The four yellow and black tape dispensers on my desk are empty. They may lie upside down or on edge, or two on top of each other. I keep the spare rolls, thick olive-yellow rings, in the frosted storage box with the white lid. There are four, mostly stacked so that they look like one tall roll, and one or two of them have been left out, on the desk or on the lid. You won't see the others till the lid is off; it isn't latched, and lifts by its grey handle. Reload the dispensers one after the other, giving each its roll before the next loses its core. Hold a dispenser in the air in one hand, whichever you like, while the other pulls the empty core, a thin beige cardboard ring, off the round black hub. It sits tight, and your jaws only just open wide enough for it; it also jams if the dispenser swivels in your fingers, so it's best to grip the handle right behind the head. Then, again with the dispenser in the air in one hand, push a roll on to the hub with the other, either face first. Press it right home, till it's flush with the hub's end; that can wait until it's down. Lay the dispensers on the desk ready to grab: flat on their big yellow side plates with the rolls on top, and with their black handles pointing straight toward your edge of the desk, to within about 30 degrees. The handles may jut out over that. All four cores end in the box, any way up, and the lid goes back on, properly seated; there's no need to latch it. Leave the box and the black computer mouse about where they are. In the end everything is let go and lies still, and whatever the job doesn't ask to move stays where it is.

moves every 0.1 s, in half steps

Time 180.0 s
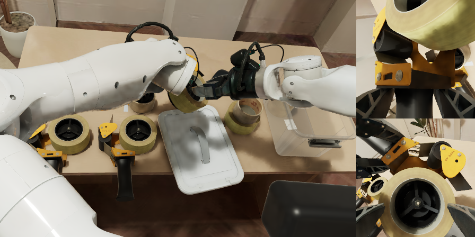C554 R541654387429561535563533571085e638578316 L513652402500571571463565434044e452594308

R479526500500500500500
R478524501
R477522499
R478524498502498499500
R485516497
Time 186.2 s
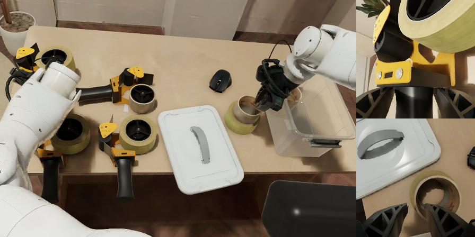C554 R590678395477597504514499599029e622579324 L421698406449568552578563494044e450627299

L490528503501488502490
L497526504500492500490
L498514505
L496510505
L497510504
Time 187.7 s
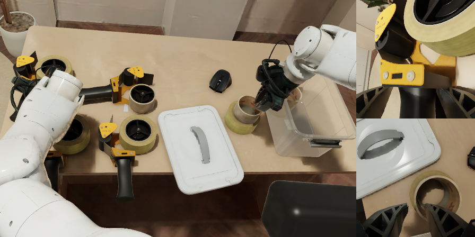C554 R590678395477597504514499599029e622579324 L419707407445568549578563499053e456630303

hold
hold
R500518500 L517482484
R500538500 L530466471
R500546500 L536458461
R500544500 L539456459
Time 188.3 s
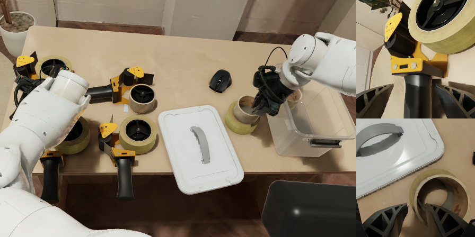C554 R590685395477597504514499599029e621583325 L425699401445567549577563499053e450628297

R501538502 L539460463
R500538500 L541466471498516501500
R501538502 L544472477496530502500
R500524500500500500472 L544480481495534503500
R499508503500500500472 L551484489495536503500e473456478
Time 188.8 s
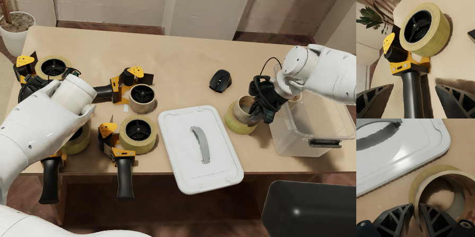C554 R591693394478597504514499599010e620588327 L437691397455568559575564483053e442622289

R499500503501500502485 L554488494495538503500e478458484
L549488494496538505500
L550492496495536503500
L550496496495536503500
L549496499496536505500
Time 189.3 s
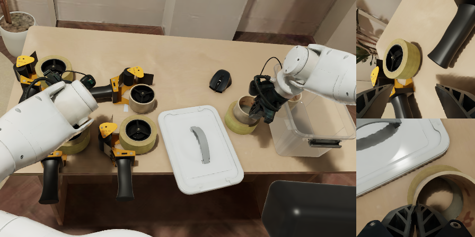C554 R591693395477597504514499599004e620589327 L451687398476568569562565457053e438615286

L549498499496536505500
L550500501495536503500
L548500501495536503500
L546502505495534503500
L541506505495532503500
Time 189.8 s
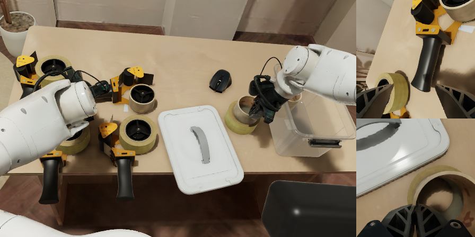C554 R591693395477597504514499599004e620589326 L465686400498570572543565437053e438612286

L524508503496520502500
L520510503496516502500
L522512504496516502500
L521512505496516502500
L514512501496514502500
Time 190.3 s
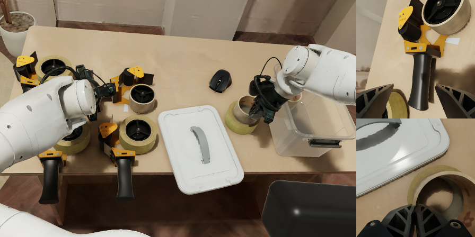C554 R591693395477597504514499599004e620589326 L472687401509571570530565430053e439612288

L507510501498508501500
L504512500498506501500
L505514502496508502500
L504516503496508502500
L505516504498508501500
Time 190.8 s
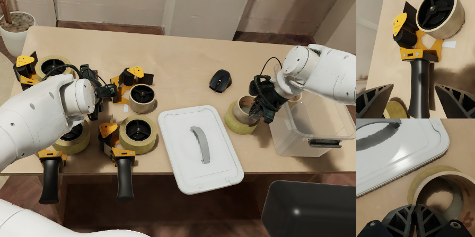C554 R591693395477597504514499599004e620589326 L474689403514571569524565428053e440612290

L500514500498506501500
L498512496
L495508496
L498508496
L498508496
L497508495
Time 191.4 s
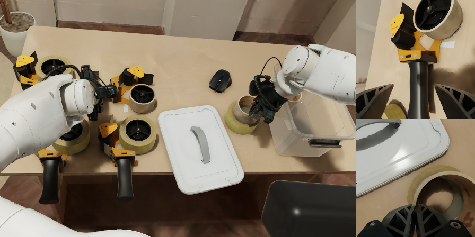C554 R591693395477597504514499599004e620588326 L475690403515571568522565427053e440613291

L498504496
L496502497
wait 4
R500470500 L502518517
R498440501 L506536533
R501450506 L510530524
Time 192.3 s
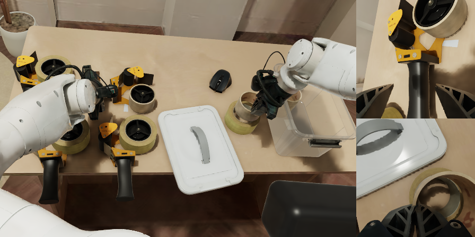C554 R590686395477597504514499599004e621584325 L475694407515572568523565427053e443615294

R491452505500508500497 L508532523
R482442500499514498497 L506538533498500501500
R475424509502514499497 L513548538
R485454506501508502497 L506530524
R508458502501508502497 L507524517
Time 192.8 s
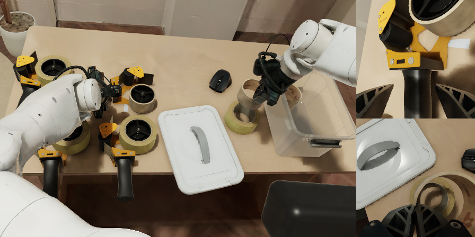C554 R587674395477597506524499597004e621577323 L476702414514573567522564426053e449619302

R528446501500512500497 L510524522
R537430505500514500497 L518530525
R524454503500510500497 L511520517
R537466501500510500497 L508514511
R552464500500512500497 L512512514
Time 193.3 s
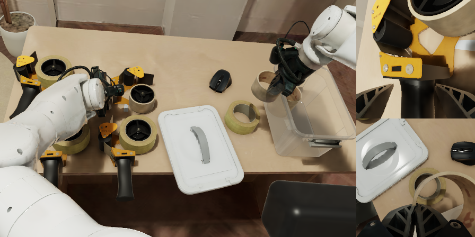C554 R595662396477597508533500594004e626571319 L478706418514573567522564426053e454622306

R567456503500516500498 L519514515
R544470502499510498497 L514510509
R548480501501512497497 L506504503
R561482499500514500497
R577478500500516500497 L504502500
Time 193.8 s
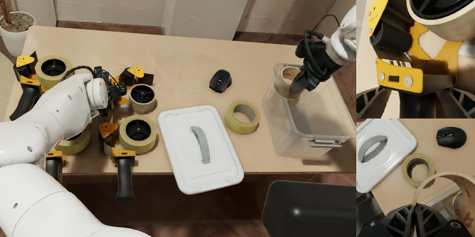C554 R609655396478597510544500590004e632568315 L480708420514573567522564426053e456623308

R553484501500510500497 L506502499
R553494501502510499497 L506502499
R565502499500514500497 L504500500
R580504498500516500498
R555502500500510500497
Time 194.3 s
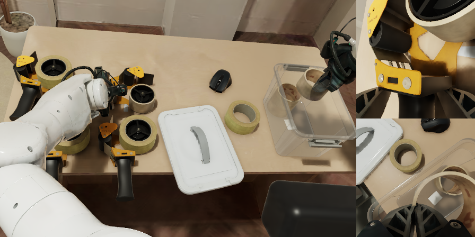C554 R624654396479597513553500585004e637569312 L480708420514573567522564426053e456623308

R551516498499510498497
R557528497499514498497
R561532495500514500498
R543528495500510500497
R531528499500508500497
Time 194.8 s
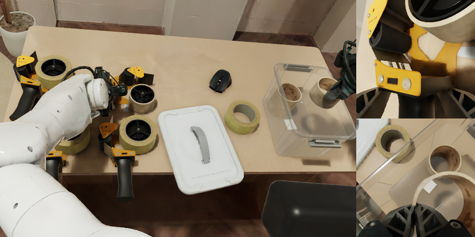C554 R636660395480597515561500579004e642573311 L480708420514573567522564426053e456623308

R518544500
R509560500
R501570497
R499572498
R502574499
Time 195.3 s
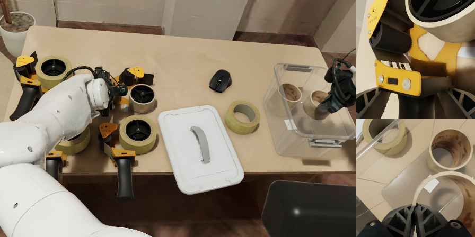C554 R637676395480597515562500579004e642580314 L480708420514573567522564426053e456623308

R502550499
R502550499
R500558504
R499570498
R500542500
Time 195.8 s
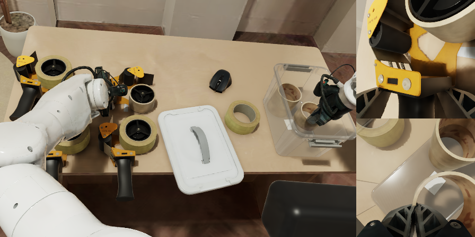C554 R637690394480597515562501579004e641589317 L480708420514573567522564426053e456623308

R500532500
R502532504
R502536499
R501522502
R499518503
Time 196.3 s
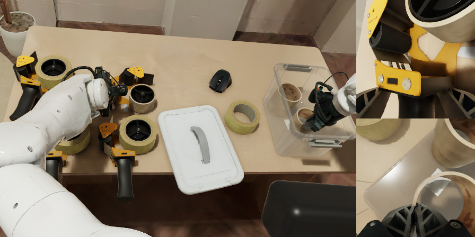C554 R637697394480597515562501579004e640593318 L480708420514573567522564426053e456623308

R499516503
R501518502
R501514502
R501514502
R501514502
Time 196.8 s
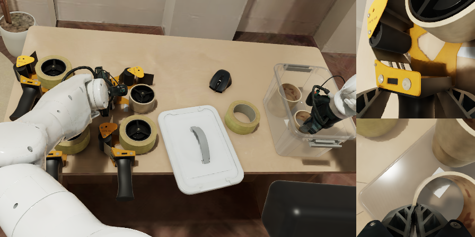C554 R637701394480597515562501579004e639596319 L480708420514573567522564426053e456623308

R501512502
R501506502500500500518
R501502502500500500518
R498500501500500500513
hold
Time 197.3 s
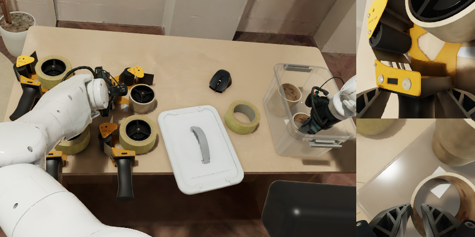C554 R637702395480597515562500578020e639598319 L480708420514573567522564426053e456623308

hold
hold
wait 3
L501504497499500498460
L502506495499500498460
L501504497500498500460
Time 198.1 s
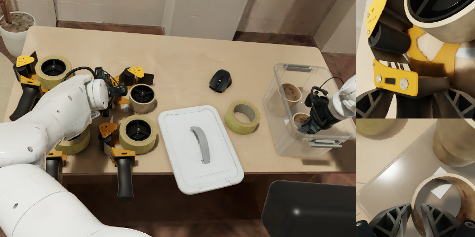C554 R637703395480597515562501579020e639598319 L480708419515572567523564426045e456623307

L501502497500500500460
L501502497500500500460
hold
hold
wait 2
R500472500 L492474498
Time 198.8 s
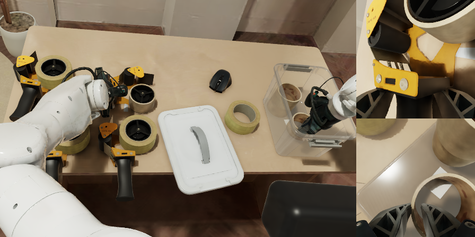C554 R637702395480597515562501579020e639596319 L480708419515573567523563426045e455623307

R500446500 L482446496
R504414503 L506414508512506505490
R504402498 L538396516525514509490
R503406501 L568418513524518507490
R500420500 L565444511520514508490
